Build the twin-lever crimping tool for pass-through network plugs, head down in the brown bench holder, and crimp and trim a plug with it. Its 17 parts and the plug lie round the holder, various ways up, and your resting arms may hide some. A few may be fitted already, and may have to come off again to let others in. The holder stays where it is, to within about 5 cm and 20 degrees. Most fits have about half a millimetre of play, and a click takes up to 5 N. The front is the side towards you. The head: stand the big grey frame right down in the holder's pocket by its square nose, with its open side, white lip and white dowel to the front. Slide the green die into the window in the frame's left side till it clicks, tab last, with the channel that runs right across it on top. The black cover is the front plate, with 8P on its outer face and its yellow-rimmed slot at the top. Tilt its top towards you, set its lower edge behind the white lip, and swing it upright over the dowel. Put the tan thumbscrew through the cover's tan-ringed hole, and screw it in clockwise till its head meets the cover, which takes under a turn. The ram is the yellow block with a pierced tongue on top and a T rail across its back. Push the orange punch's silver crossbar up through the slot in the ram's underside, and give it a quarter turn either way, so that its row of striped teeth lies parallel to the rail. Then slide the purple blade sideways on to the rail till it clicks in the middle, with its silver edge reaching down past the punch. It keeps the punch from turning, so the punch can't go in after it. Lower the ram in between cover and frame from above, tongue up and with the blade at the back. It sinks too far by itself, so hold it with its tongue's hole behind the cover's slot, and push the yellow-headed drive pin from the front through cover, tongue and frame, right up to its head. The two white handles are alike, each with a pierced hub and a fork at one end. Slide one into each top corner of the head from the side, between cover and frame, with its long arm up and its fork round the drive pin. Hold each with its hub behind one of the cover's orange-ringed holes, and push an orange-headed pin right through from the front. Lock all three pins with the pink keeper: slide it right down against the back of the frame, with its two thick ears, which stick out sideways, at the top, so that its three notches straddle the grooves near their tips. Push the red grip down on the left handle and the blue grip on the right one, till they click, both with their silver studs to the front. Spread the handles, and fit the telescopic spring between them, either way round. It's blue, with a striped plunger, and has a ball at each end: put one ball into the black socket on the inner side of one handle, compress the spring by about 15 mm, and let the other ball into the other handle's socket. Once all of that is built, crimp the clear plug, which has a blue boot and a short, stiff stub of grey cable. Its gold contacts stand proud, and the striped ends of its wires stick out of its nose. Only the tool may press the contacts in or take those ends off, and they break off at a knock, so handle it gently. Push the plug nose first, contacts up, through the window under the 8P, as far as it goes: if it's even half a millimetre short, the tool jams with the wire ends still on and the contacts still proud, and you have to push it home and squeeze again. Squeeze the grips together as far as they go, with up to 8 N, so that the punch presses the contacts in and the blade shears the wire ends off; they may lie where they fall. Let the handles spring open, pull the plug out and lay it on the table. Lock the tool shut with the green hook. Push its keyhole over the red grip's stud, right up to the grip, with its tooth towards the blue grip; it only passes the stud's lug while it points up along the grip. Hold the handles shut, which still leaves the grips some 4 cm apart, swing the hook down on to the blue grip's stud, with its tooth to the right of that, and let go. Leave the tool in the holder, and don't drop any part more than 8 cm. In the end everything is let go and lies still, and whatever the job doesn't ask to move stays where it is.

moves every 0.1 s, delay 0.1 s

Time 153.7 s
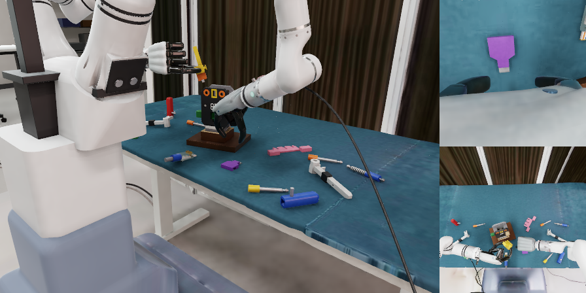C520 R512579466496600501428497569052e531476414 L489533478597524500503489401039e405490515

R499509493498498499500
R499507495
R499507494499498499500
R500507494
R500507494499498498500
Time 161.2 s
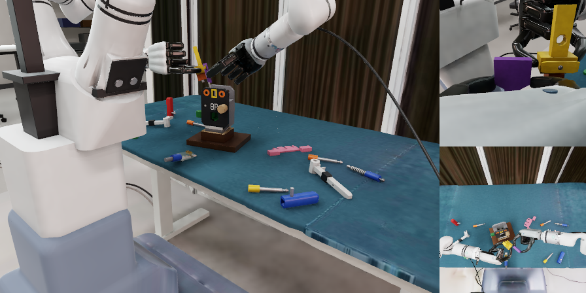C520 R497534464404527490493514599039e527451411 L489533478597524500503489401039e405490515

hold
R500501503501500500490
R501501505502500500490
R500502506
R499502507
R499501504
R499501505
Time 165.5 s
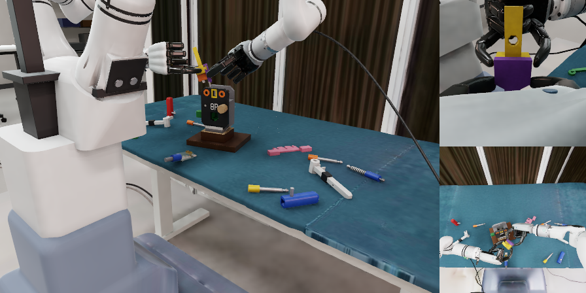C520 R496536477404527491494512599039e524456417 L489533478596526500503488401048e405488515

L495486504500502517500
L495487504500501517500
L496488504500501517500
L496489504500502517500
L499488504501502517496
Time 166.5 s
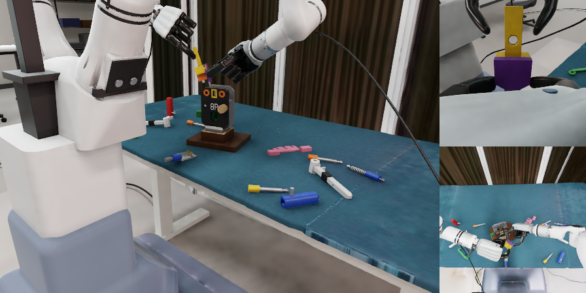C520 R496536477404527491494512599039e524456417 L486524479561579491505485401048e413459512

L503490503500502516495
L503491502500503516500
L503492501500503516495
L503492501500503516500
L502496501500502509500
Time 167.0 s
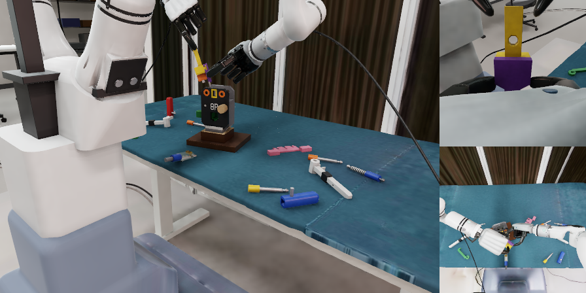C520 R496536477404527491494512599039e524456417 L487519480532594488506485401039e422457508

L502500500
hold
hold
hold
L501503501
L501506500500500499500
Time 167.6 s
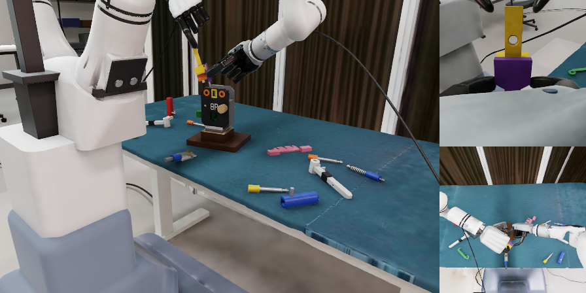C520 R496536477404527491494512599039e524456417 L488519480528595488505486401038e426460506

L501506500
L501507500
L501508500
L501507500499500499500
L500504501499500500464
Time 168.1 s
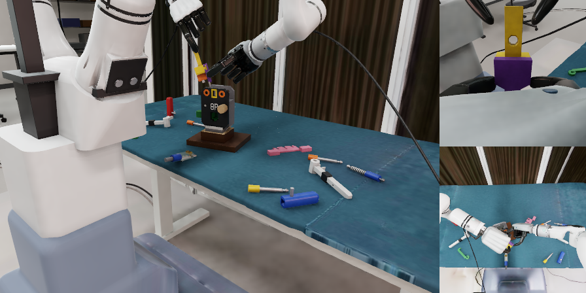C520 R496536477404527491494512599039e524456417 L488521479529595487505485401038e427462506

L500501501500500500464
L501500500500500500487
L501500500500500500487
L500500500500500500487
L500500500
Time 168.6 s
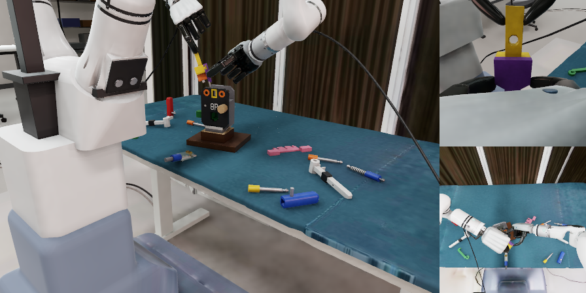C520 R496536477404527491494512599039e524456417 L488522479529595487504485401017e427463506

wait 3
R500500500500500500520
R500500500500500500520
R500500500500500500517
R500500500500500500506
hold
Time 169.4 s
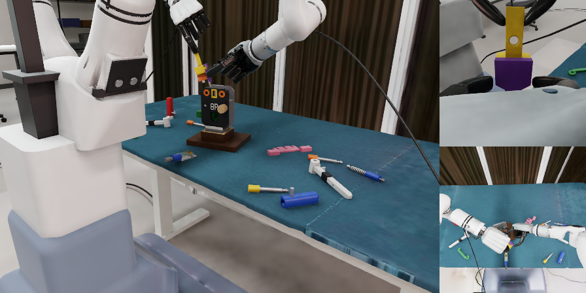C520 R496536477404527491494512599046e525456417 L488522479529595487505485401017e426462506

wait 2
R511496501500501501500 L495490498500492502490
R523493502 L491481497500485505490
R521495500498504505500 L491478502500481506490
R510498497495506510500 L495484506500481506490
R503499496493508514500 L500492512500481507490
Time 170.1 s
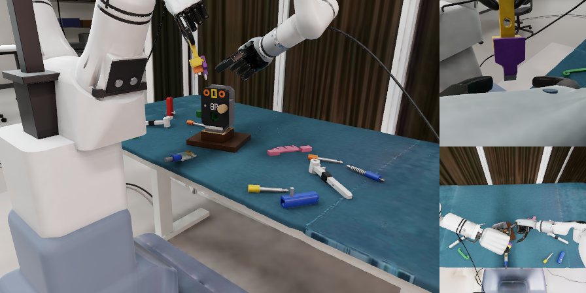C520 R503533478402520494497513599046e526458415 L486517479525597491525485404017e417448506

R501499497493509515500 L505496517500481506490
R500499497494509515500 L507500519500481506490
R500499497494509516500 L508500519500482506490
R502499497494509516500 L508500519500482506490
R503500497493509516500 L508500520500481506490
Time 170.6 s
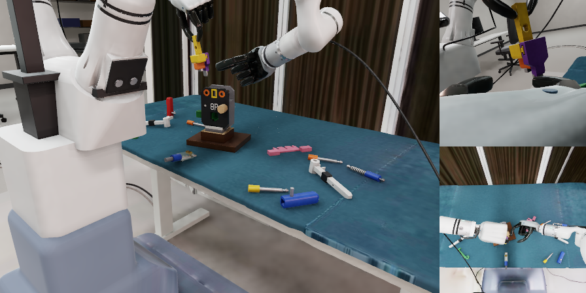C520 R503532477401493509507526596046e529462413 L489515487515599497556489418017e410438503

R504499498493509516500 L509502521500481507490
R505500498494509516500 L510503522500482507490
R506500498495510516500 L514507525500482506490
R507501498494510516500 L517510529500482506490
R504501498497505510500 L510508518500489504490
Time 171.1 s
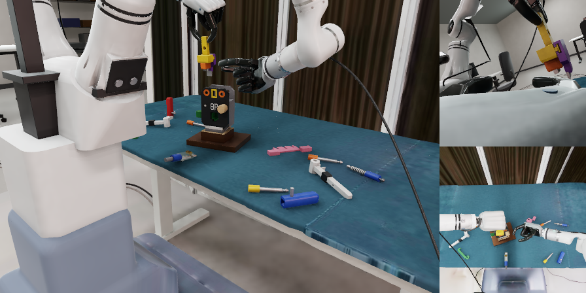C520 R506531477410467528513539591046e532466411 L494517499504600499581497441017e410435500

R503501498498504507496 L511510518501492503490
R504499499497505510500 L516514522500490504490
R505500499496506511500 L519517529500488504490
R506501499495508513500 L511510516500493502490
R507500499494509516500 L503504505
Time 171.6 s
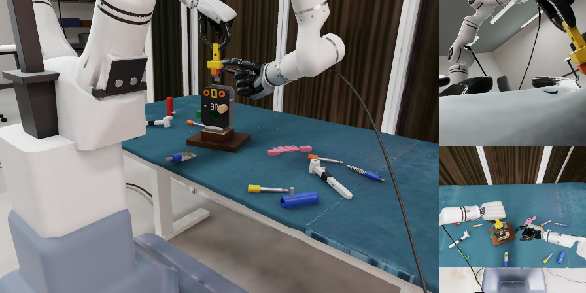C520 R509530476420454538514547587046e533469409 L501523509498600499590502457017e416438500

R508501498494509517500 L501501500
R508501498495509516500
R508501497495509516500
R508501497495509516500e506505489
R509503497495509516500e506506489
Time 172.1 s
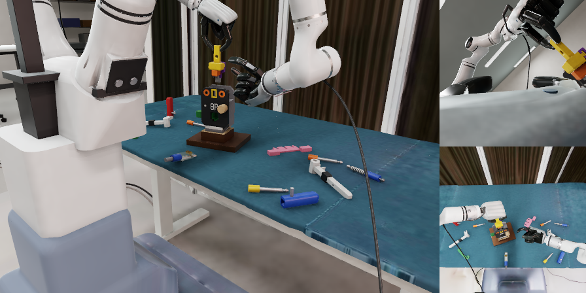C520 R513530476444438555512560579046e535472407 L502523510497600499591502458017e417439500

R511504496494509517500
R511505495495509517500
R510506495496510516500
R511507494496510517500
R511507494495509517500
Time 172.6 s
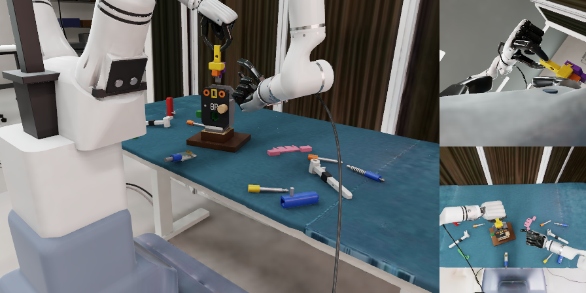C520 R518532474474431567505569572046e537476402 L502524510497600499591502458017e417439500

R512508494496509517500
R512508494496509517500
R512508493496509517500
R512508493496509517500
R512508493496510517500
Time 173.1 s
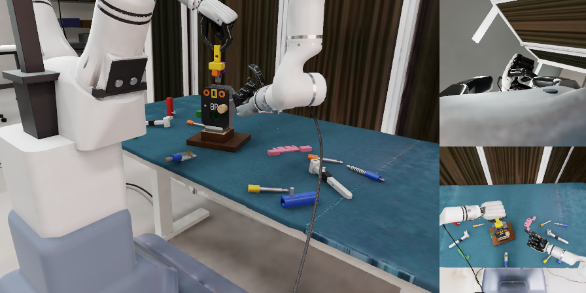C520 R525535471507433574494574567046e538479399 L502524510497600499591502458017e417439500

R512508493496509516500
R511509493497509516500
R511510492497510517500
R509511491497510518500
R509511490497509517500
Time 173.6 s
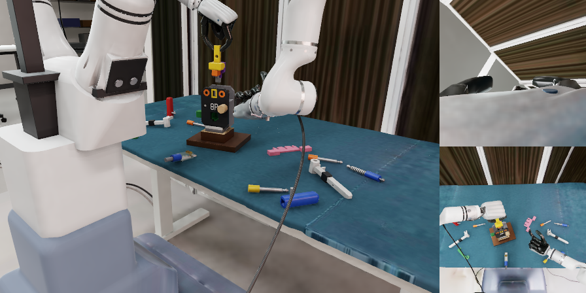C520 R531540468539445574482574564046e539482395 L502524510497600499591502458017e417439500

R508512489497509517500
R508512489498509517500
R507513489498509517500e502508486
R506514488498510516500e502508486
R506515487498510517494
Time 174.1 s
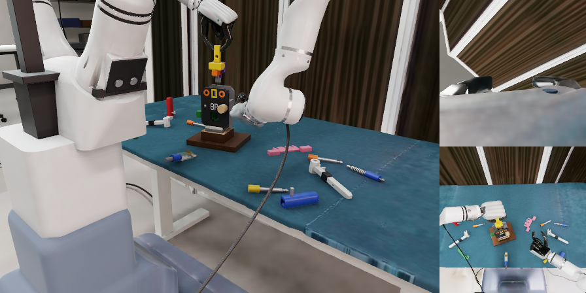C520 R536546462564464568470570565046e540485391 L502524510497600499591502458017e417439500

R506515487498510518494
R505515487499509517500
R505515486499509517500
R505515486498510517500
R504514487498510516500
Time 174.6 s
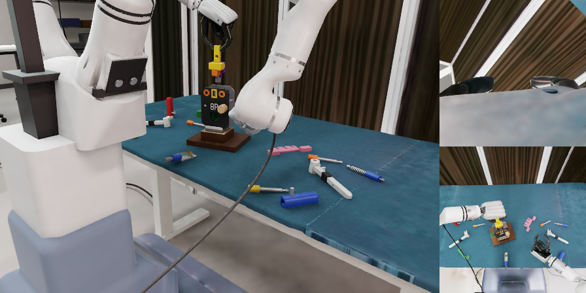C520 R539554456583490556461560569043e540488386 L502524510497600499591502458017e417439500

R503514487499509516500
R502515486499509517500
R500514487499510517500
R499514487500510517500
R498514487500510517500
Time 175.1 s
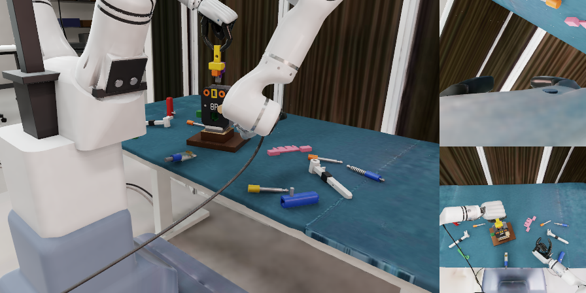C520 R540561449590517541457549576043e540490382 L502524510497600499591502458017e417439500

R497514486500510517500
R495514487500510517500
R494514486500510516500
R493513486501510517500e498507485
R493513486501510517500e498507484
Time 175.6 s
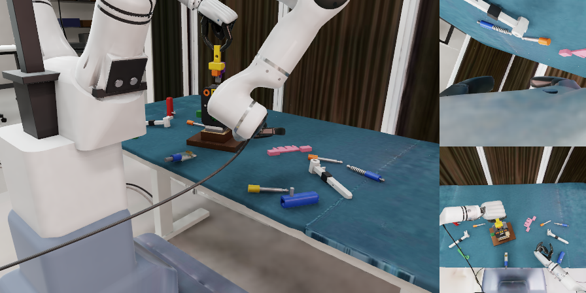C520 R538568443586544525458535584043e539493378 L502524510497600499591502458017e417439500

R492513487501510517500
R492513487501510516500
R492514487501511516500
R492514486500511517500
R492512487501510517500
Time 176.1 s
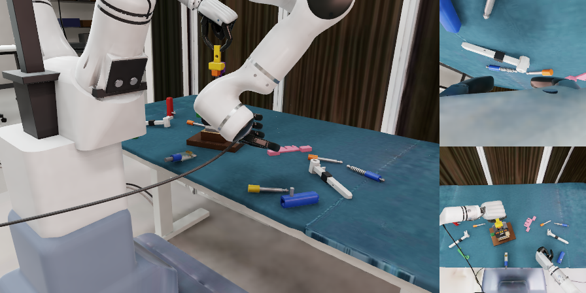C520 R534575436572568511466521591043e538496372 L502524510497600499591502458017e417439500

R492512487501510516500
R491511488501510516500
R489510488501510516500
R488509489502511516500
R488509490502511516500
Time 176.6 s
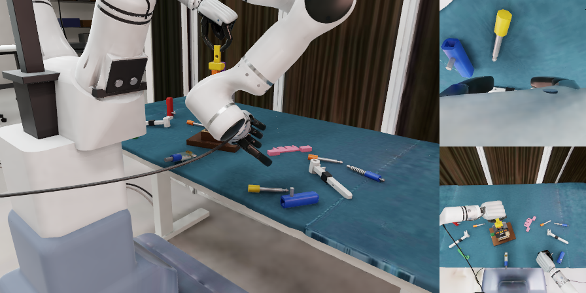C520 R529581430550587502478510597043e537497368 L502524510497600499591502458017e417439500

R488507492502510515500
R489505493502508512500e496503487
R490504495501507510500e496503488
R494503497501504506500
R495502497501503505500
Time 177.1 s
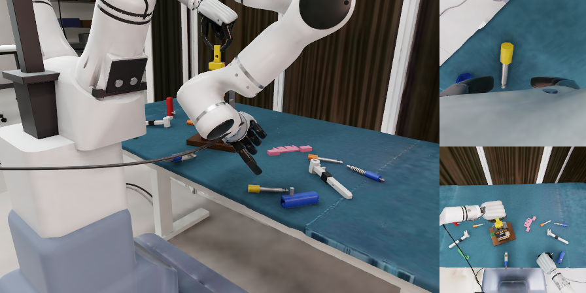C520 R524583427530595499492504600043e536498363 L502524510497600499591502458017e417439500

R494503496501504506500
R493503496501505507500
R493503497501505507500
R494503497501504506500
R496502498500502504500
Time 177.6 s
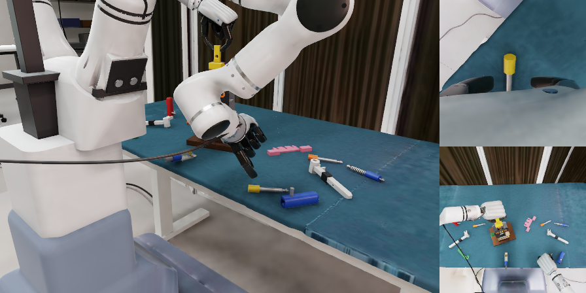C520 R521585425520598499499501600043e535499361 L502524510497600499591502458017e417439500

R498501499
hold
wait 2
R501509500
R502516500
R502517500
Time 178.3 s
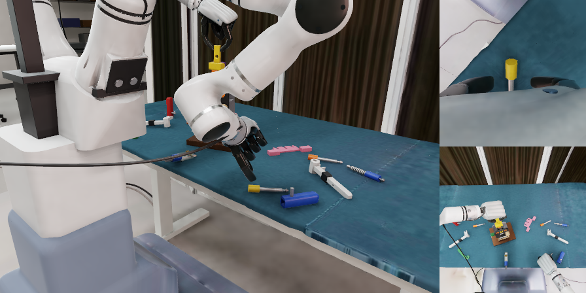C520 R521587425518598499500501600043e534500361 L502524510497600499591502458017e417439500

R501514501
R501509501
R500507500
R500507500
R500506500
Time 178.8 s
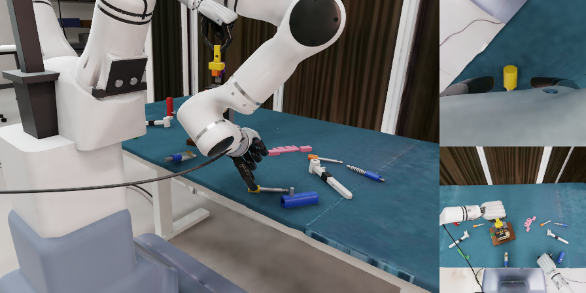C520 R522593425518598499500501600043e533503361 L502524510497600499591502458017e417439500

R500506500
R501507500
R500508500
R499505500500500500476
R499503500500500500476
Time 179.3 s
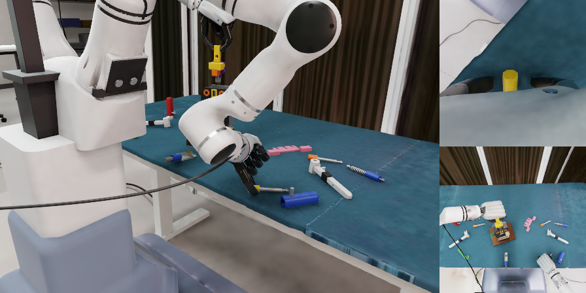C520 R523596425518598499500501600034e532505362 L502524510497600499591502458017e417439500

R500501500500500500479
R500501499500500500486
R499501499500500500489
R500501499500500500489
R500501500500500500489
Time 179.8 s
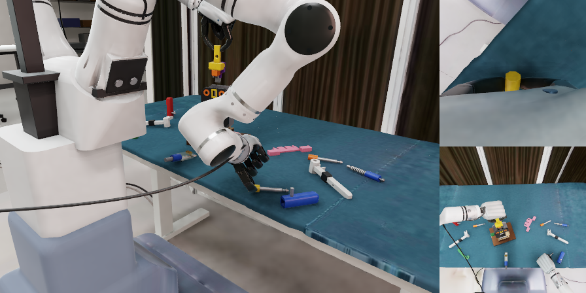C520 R523596425518598499500501600016e532505362 L502524510497600499591502458017e417439500

R499500500
R499500499
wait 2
R500487500
R500473500
R504473503500500498490
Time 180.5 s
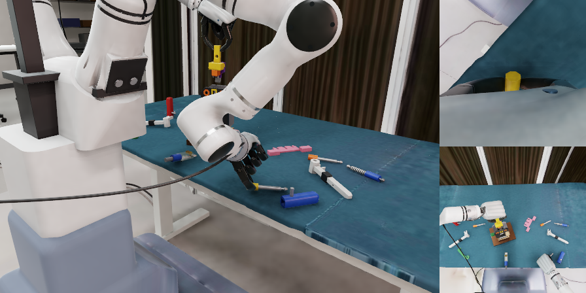C520 R522593425517599499500502600016e533504362 L502524510497600499591502458017e417439500

R506481506499500496490
R507491511497500495490
R508497515495499493490
R507500516495499493490
R505500516496499494490
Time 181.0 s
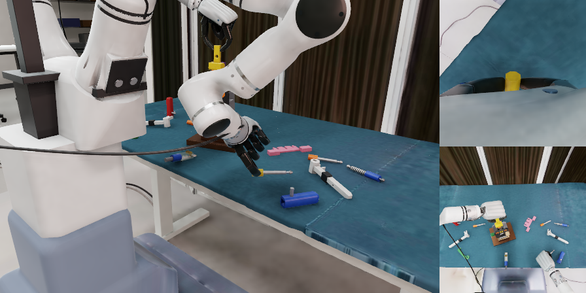C520 R525587429526596493499508600016e535501365 L502524510497600499591502458017e417439500

R507500515496500494490
R507500516496500494490e499507513
R507499516496499494490e499506513
R507500514496499494490
R508499514495499493490
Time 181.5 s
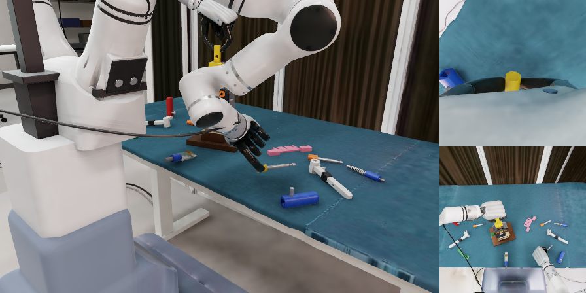C520 R529588435537591485499517599016e535503373 L502524510497600499591502458017e417439500

R509498514495499493490
R509497514496499494490
R510498513496500493490
R509497513496500494490
R508497512496499495490
